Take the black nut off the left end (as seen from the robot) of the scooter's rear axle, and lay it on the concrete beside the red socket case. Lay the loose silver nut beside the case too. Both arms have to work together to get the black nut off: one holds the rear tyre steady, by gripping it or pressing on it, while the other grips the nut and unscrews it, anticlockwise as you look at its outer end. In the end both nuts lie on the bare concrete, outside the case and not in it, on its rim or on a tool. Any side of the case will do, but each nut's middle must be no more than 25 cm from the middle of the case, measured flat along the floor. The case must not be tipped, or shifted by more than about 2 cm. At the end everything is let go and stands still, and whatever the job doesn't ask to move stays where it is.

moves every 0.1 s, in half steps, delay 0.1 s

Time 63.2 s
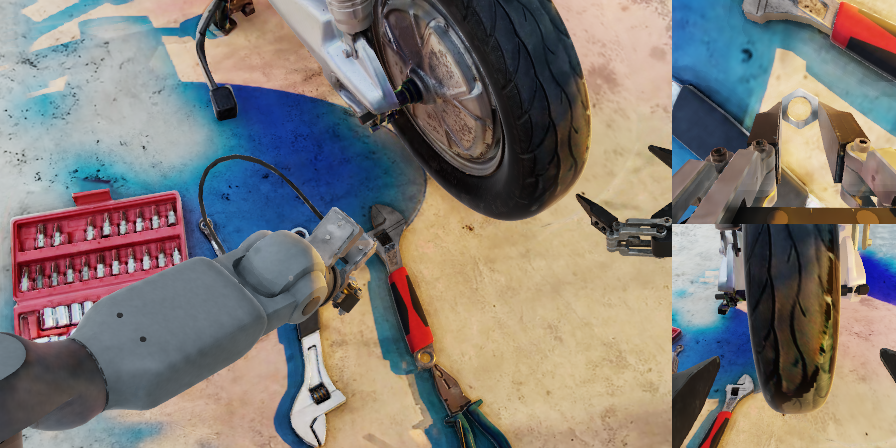C567 R573705352451542577584499554101e631662208 L507783347529591530574499433023e428668274

L463460462500494498490e435468488
L464472458501494496490e441464491
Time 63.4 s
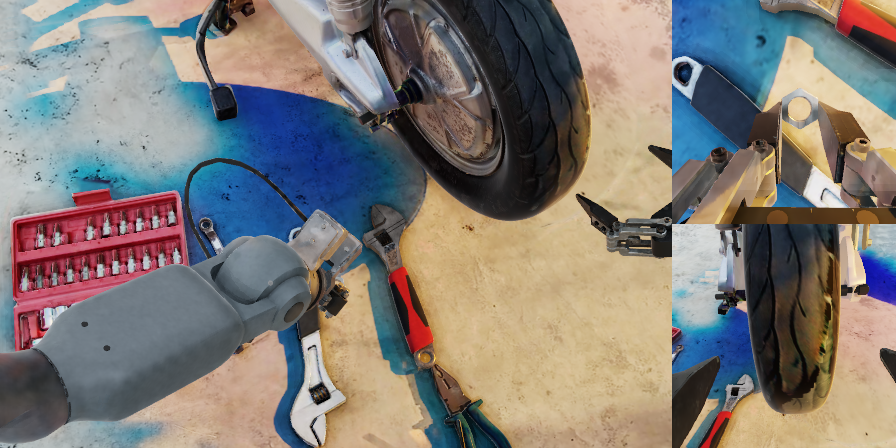C567 R573705352451542577584499554101e631662208 L503780345528591531575500434023e422667272

L453480460502496498490
L446492457500494500490
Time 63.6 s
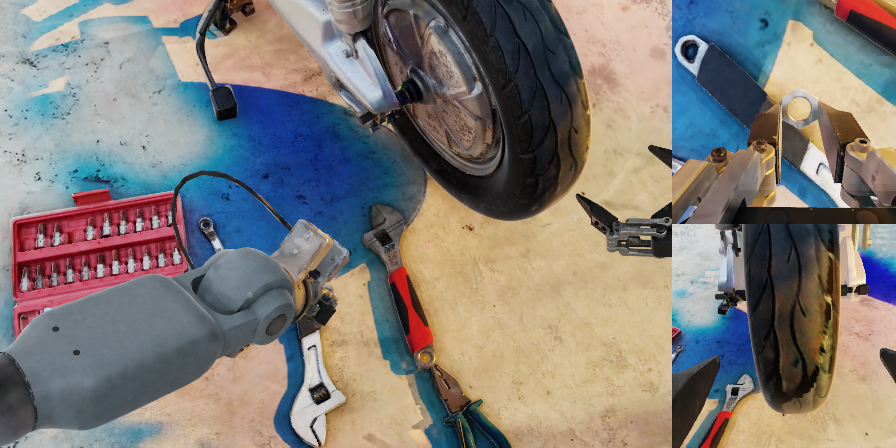C567 R573705352451542577584499554101e631662208 L498777340528590532577499437023e415663271

L452494456498494498490
L452496454498492498490e451476474
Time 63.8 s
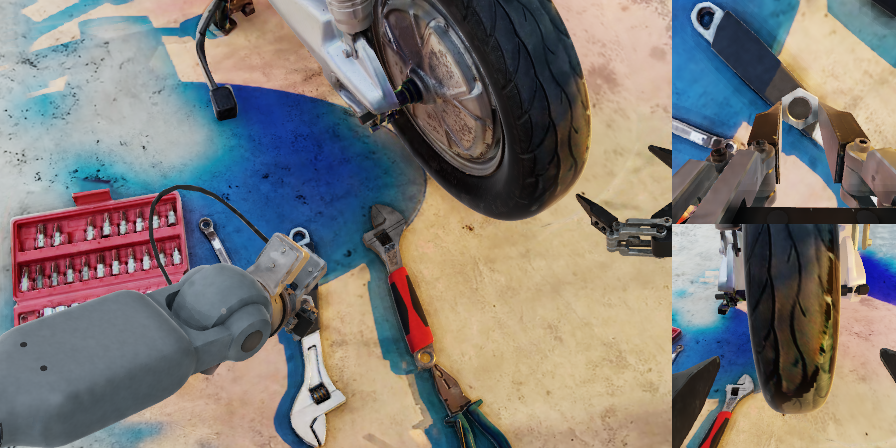C567 R573705352451542577584499554101e631662208 L493776338526591533578500438023e411662268

L450496456500492498490e455474477
L450494458500494500490
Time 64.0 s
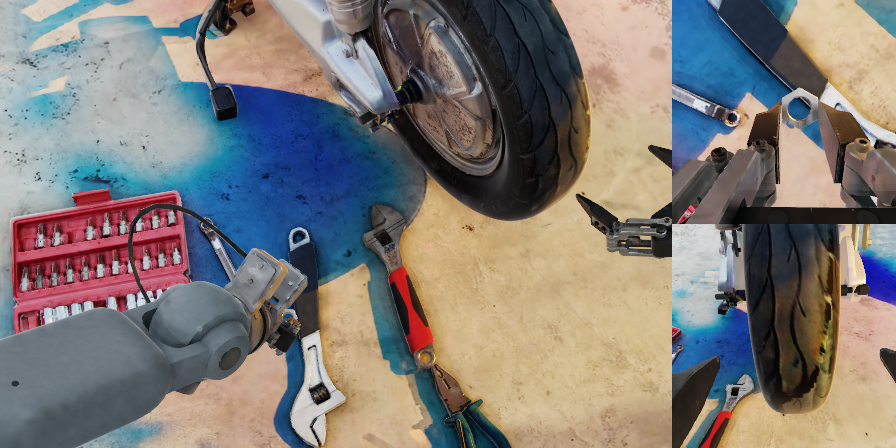C567 R573705352451542577584499554101e631662208 L486777332526591533581499441023e405660265

L448496458500494500490
L450496458500494498490
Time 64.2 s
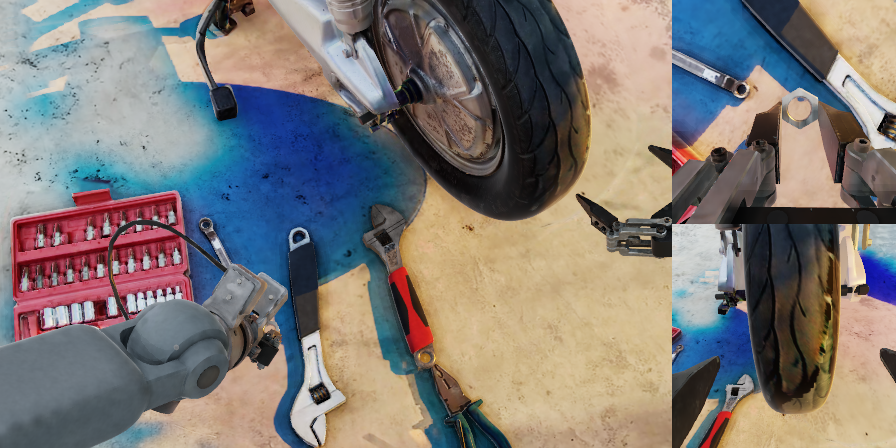C567 R573705352451542577584499554101e631662208 L482776329525591534582499442023e401658263

L448500454500494498490
L448500454500492498490
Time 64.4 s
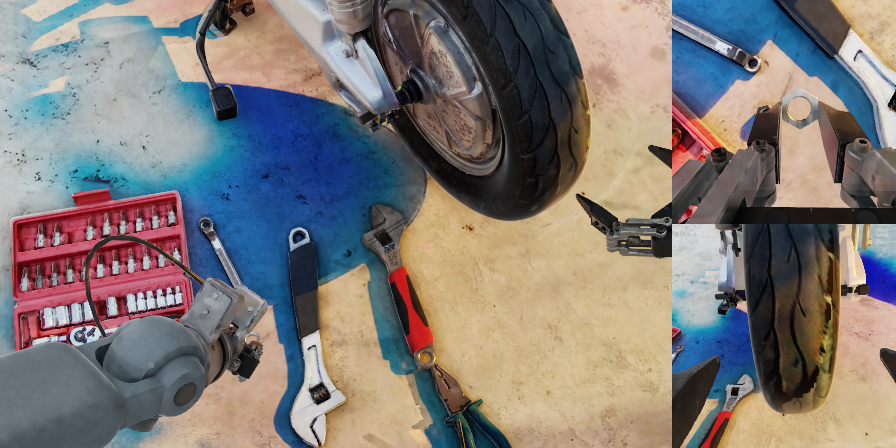C567 R573705352451542577584499554101e631662208 L474776324524591535583499445023e396656257

L450500456500492498490
L452512458498494498490e473484467
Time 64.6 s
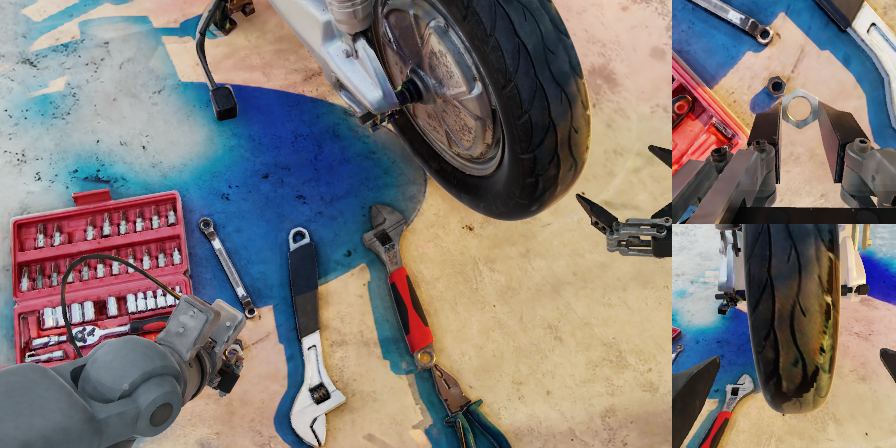C567 R573705352451542577584499554101e631662208 L468776320523590536585499447023e392654253

L450522458498494500490e479490468
L451526460500494500490
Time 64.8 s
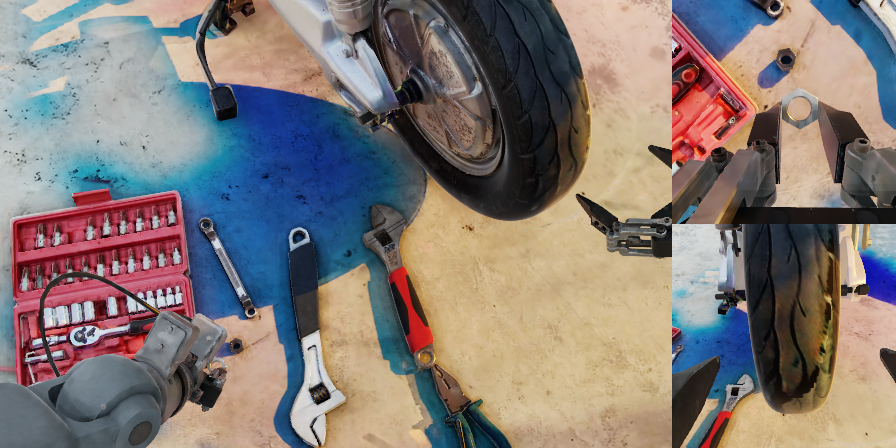C567 R573705352451542577584499554101e631662208 L463778316523590536586498449023e389653249

L464536470500494500490
L481544479
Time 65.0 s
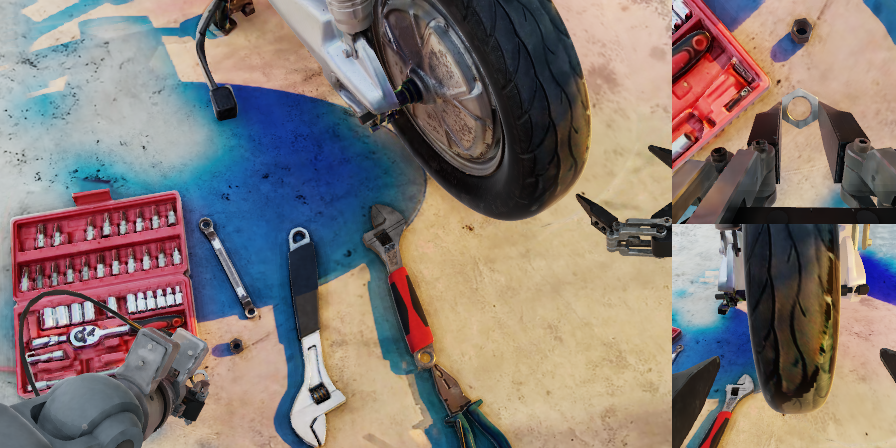C567 R573705352451542577584499554101e631662208 L458781313522590537587499451023e388653247

L488542488
L489534490500498498490
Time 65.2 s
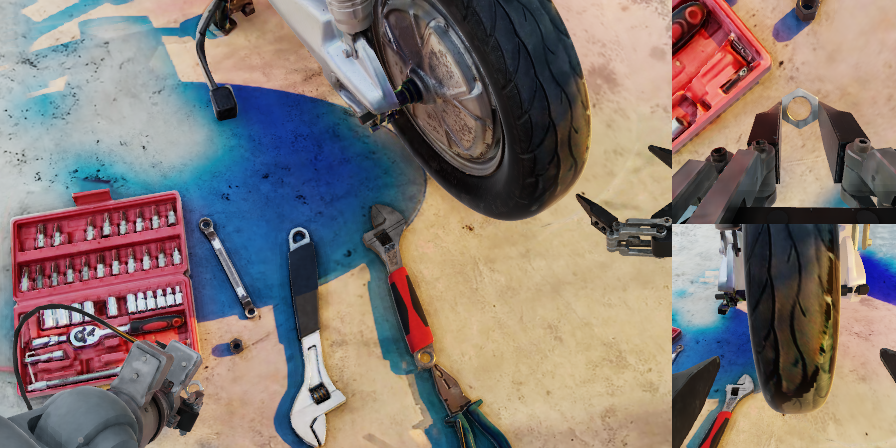C567 R573705352451542577584499554101e631662208 L456785311521591537588499452023e388654246

L493522493
L499518496
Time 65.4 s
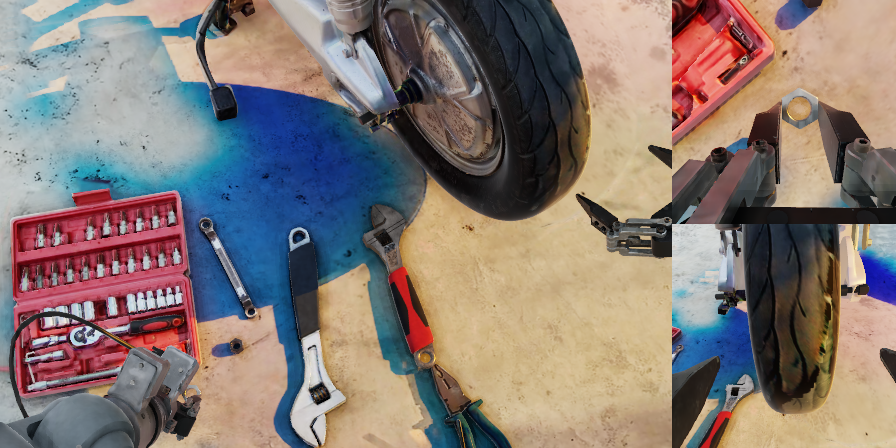C567 R573705352451542577584499554101e631662208 L455788310521590537588499453023e389656246

L504516501
L504518501
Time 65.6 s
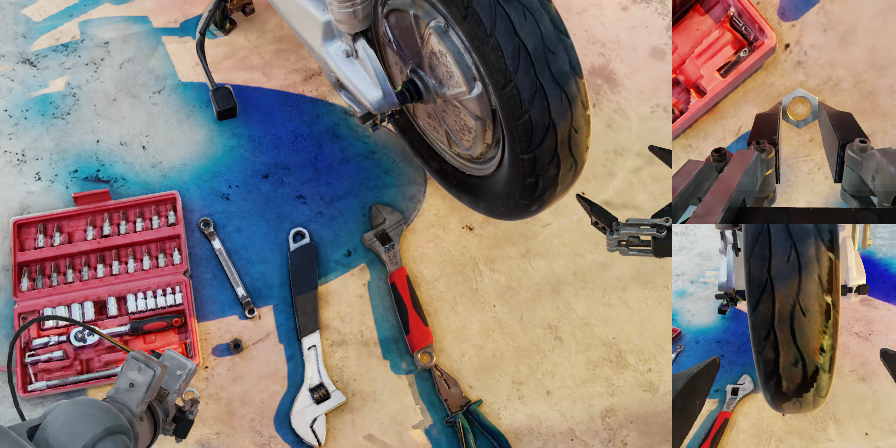C567 R573706352451542577584499554101e631662208 L454789310521590537588499453023e389656246

L502516500
L502516500
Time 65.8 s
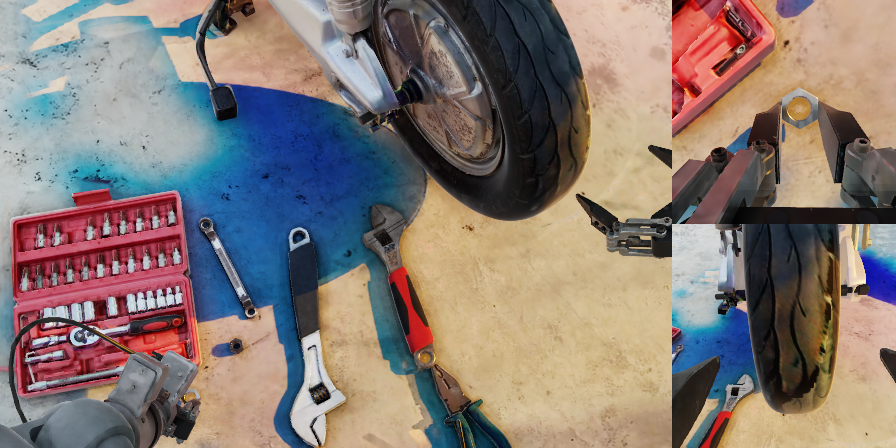C567 R573706352451542577584499554101e631662208 L454792310521590537588498453023e390657246

L504516499
L504514499
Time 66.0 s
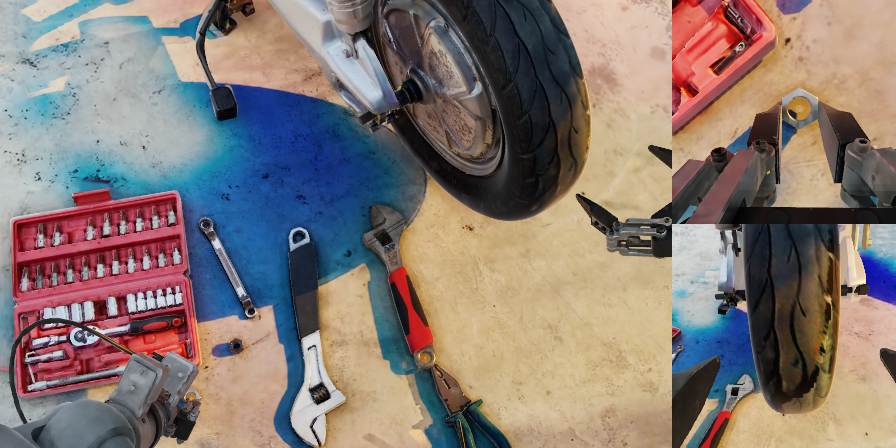C567 R573706352451542577584499554101e631662208 L454793310521590537588498453023e390658246

L504506499500500500517e503510492
L504502501500500500517e501508492
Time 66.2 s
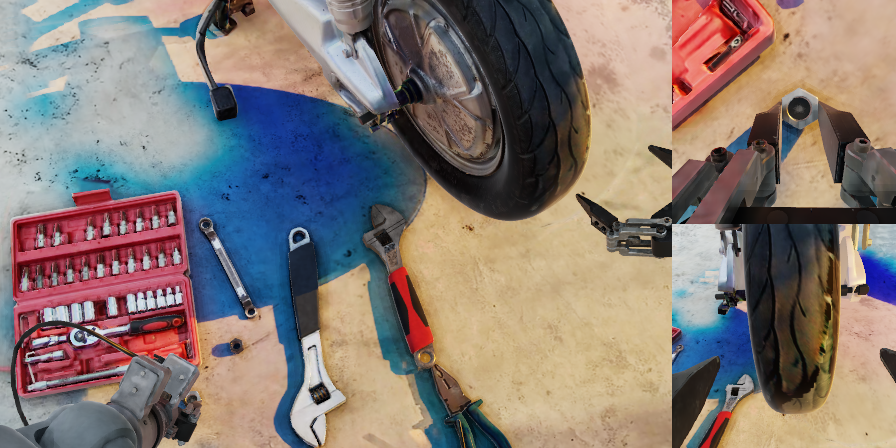C567 R573706352451542577584499554101e631662208 L454794310521591537588499453023e391659246

L504498503500498498515
L504500501500500498505
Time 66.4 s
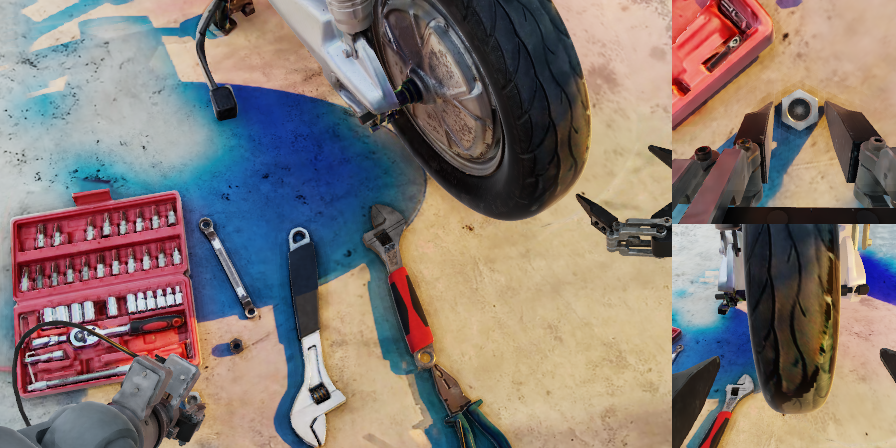C567 R573706352451542577584499554101e631662208 L454795310521591537588499453035e391660246

hold
hold
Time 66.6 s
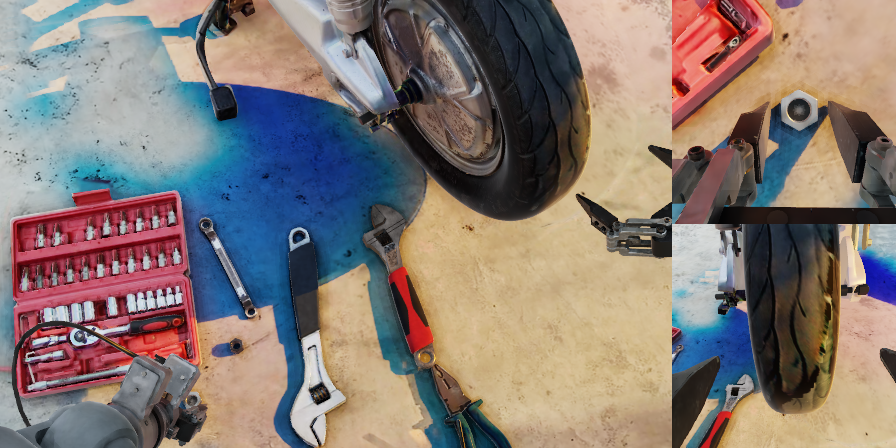C567 R573706352451542577584499554101e631662208 L454795310521590537588499453038e391660245

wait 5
L498476500
L498452498
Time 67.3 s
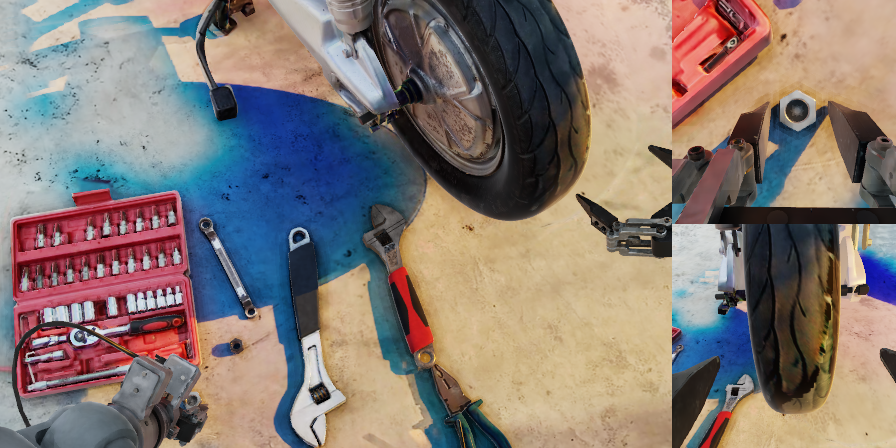C567 R573706352451542577584499554101e631662208 L455794309522590537588498453038e391659245

L495426495
L497412491
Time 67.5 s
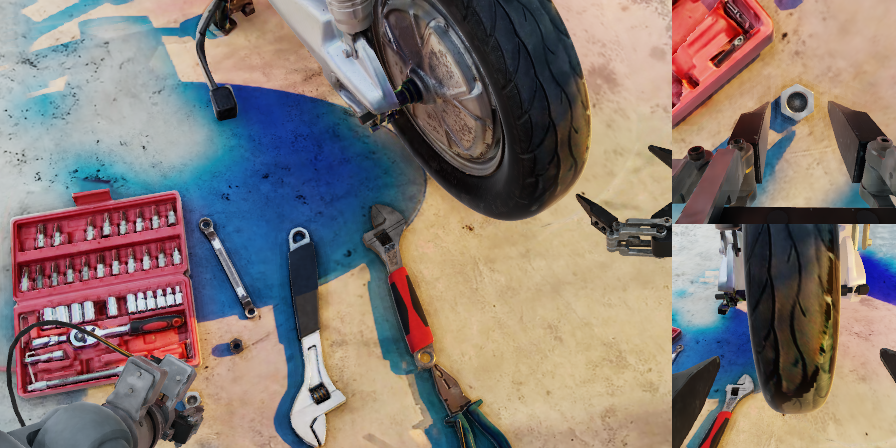C567 R573706352451542577584499554101e631662208 L454789308521591536588498453038e388656243

L495408483
L495408479e463454450
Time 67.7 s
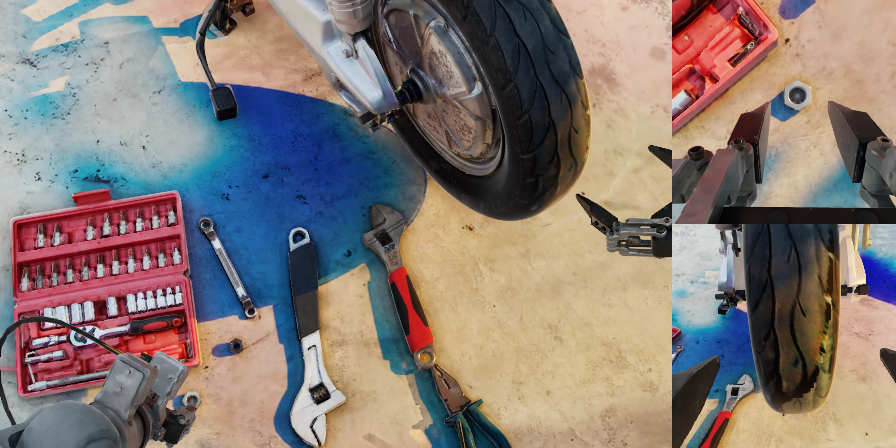C567 R573706352451542577584499554101e631662208 L453783307521591536588498453038e385653241

L495422479e469462453
L495434481
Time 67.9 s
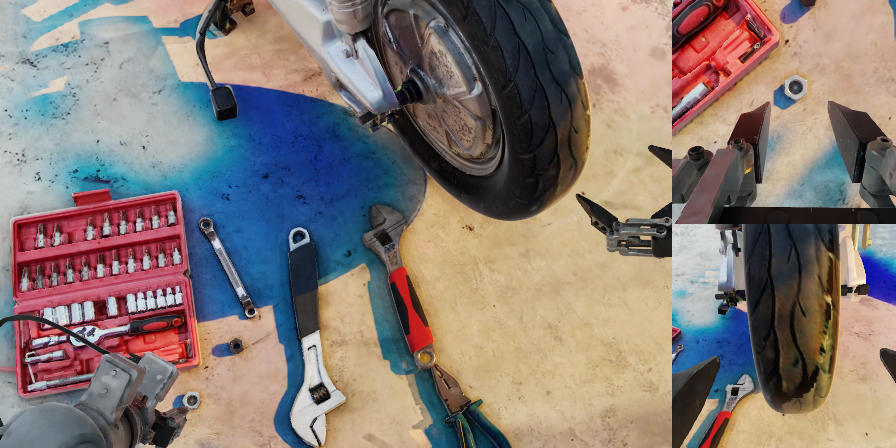C567 R573706352451542577584499554101e631662208 L451773304521591537588498453038e381647236

L500464488
L502484502
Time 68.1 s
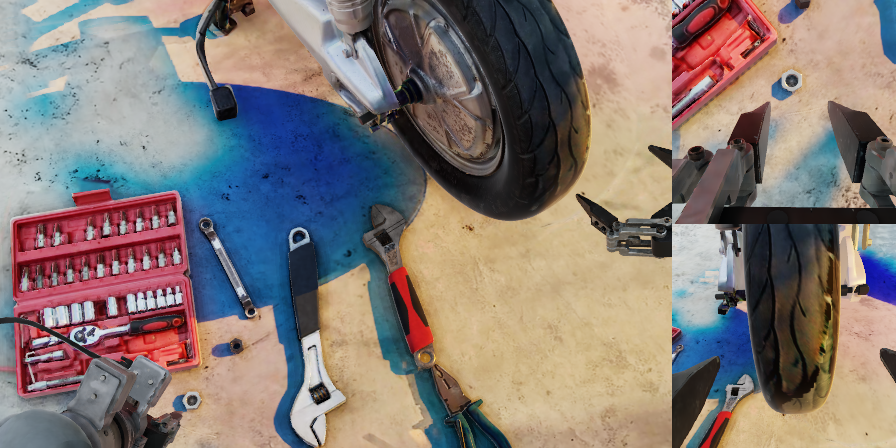C567 R573706352451542577584499554101e631662208 L451768302522590537588498453038e379644232

L501496504
L499496504
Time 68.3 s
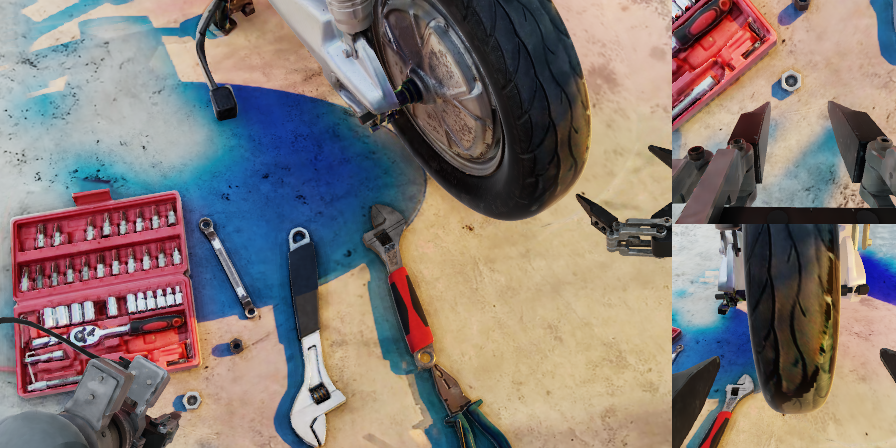C567 R573706352451542577584499554101e631662208 L451767302522590537588498453038e378644232

L499496504
L499496504
hold
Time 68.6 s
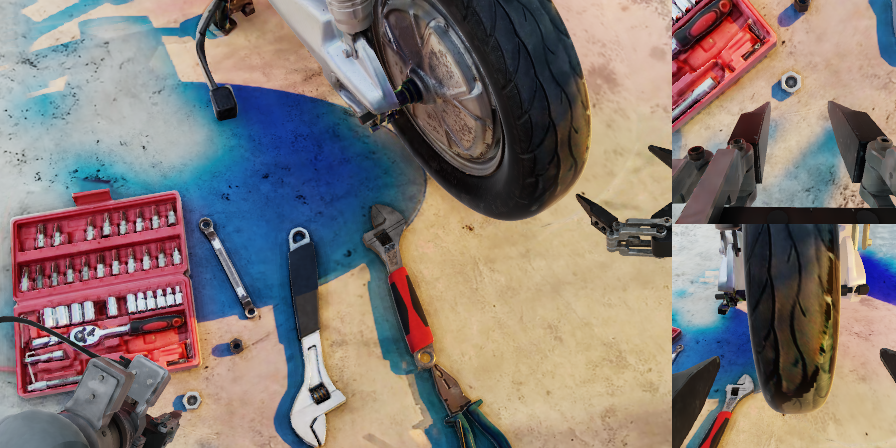C567 R573706352451542577584499554101e631662208 L451766302522590537588498453038e378644232

hold
hold
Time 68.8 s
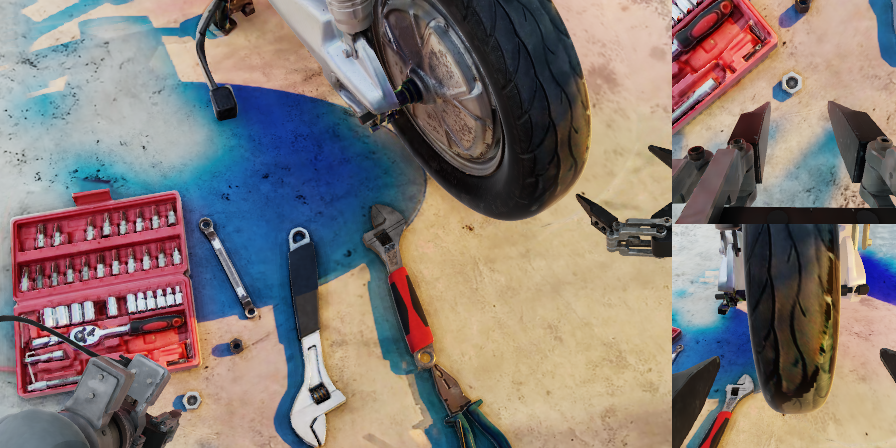C567 R573706352451542577584499554101e631662208 L451766302522590537588498453038e378643232

hold
hold
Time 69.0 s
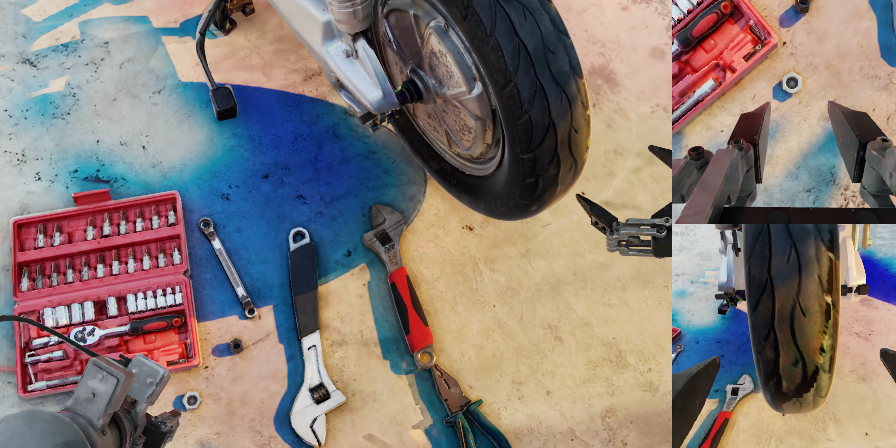C567 R573706352451542577584499554101e631662208 L451766302522590537588498453038e378643232

hold
hold
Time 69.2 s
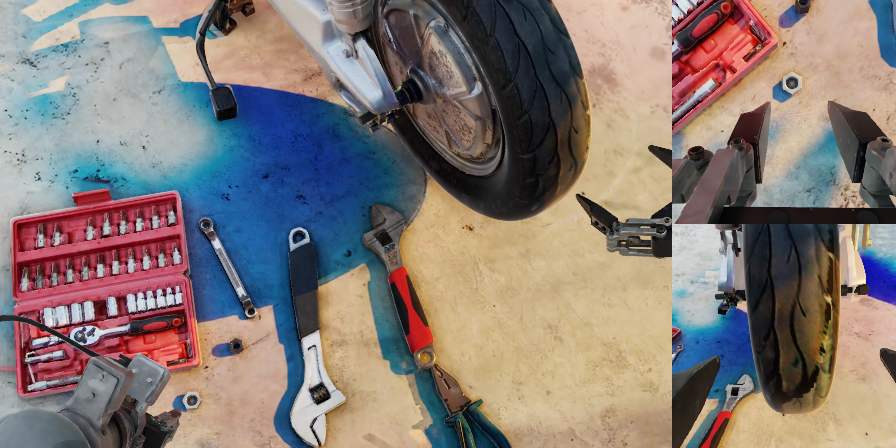C567 R573706352451542577584499554101e631662208 L451766302522590537588498453038e378643232

hold
hold
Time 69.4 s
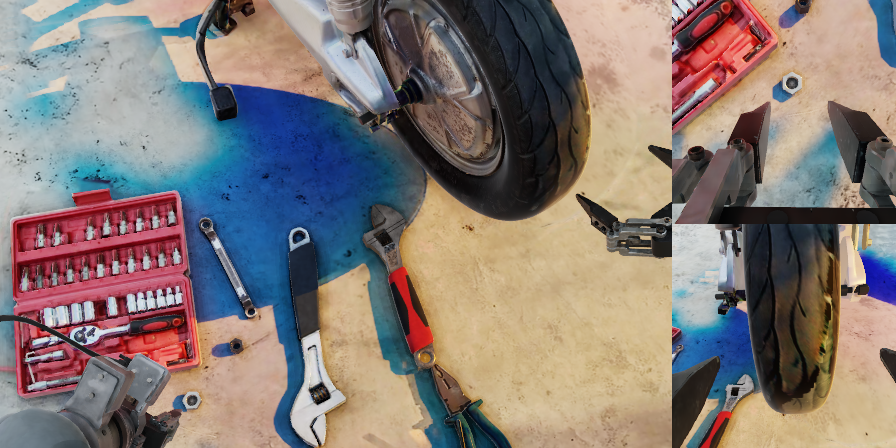C567 R573706352451542577584499554101e631662208 L451766302522590537588498453038e378643232

hold
hold
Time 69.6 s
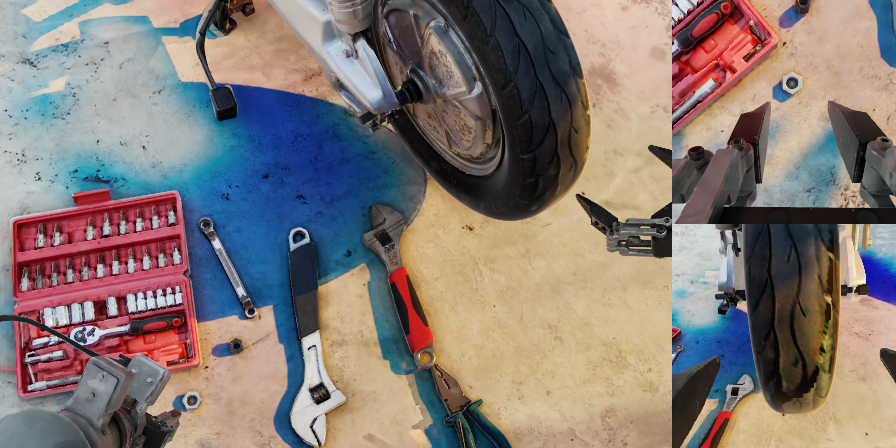C567 R573706352451542577584499554101e631662208 L451766302522590537588498453038e378643232

hold
hold
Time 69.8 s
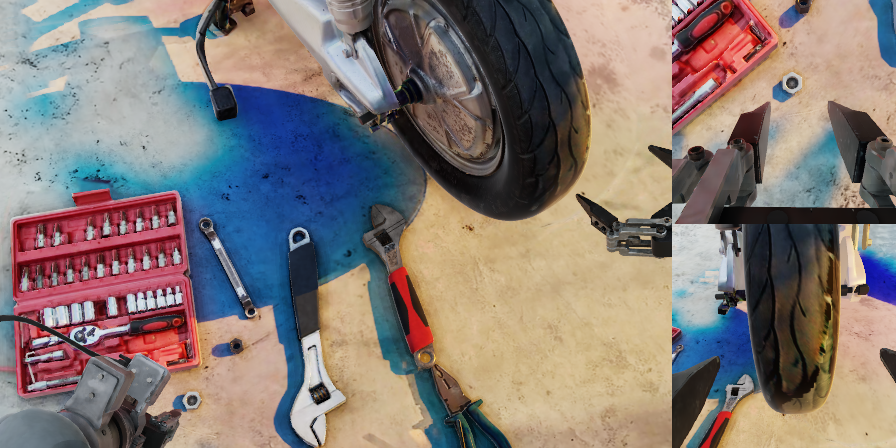C567 R573706352451542577584499554101e631662208 L451766302522590537588498453038e378643232

done
